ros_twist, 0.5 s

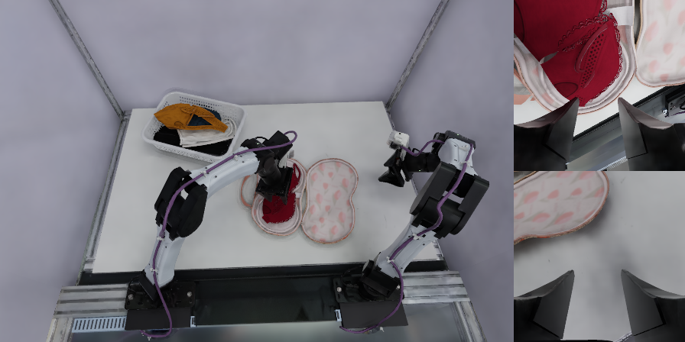R 343 -409 120, 41 67 -62, 86 -51 2, 60. L 271 -56 85, 3 -36 -93, -37 -87 33, 47. Camera -163 19 953, 53 -1 -85, -3 -100 -1

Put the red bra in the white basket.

right_twist: {linear: {x: 0.000, y: 0.000, z: -0.001}, angular: {x: 0.00, y: 0.00, z: 0.01}}
right_gripper: {position: 0.060}
left_twist: {linear: {x: 0.007, y: 0.020, z: -0.014}, angular: {x: 0.12, y: 0.14, z: 0.21}}
left_gripper: {position: 0.048}
